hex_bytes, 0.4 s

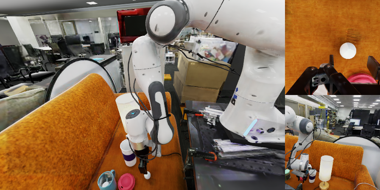R -5 637 371, 14 98 -10, -15 -8 -99, 60. Camera 718, -2 46 89, 100 4 0

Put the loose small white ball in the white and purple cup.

8098038917F0828813515
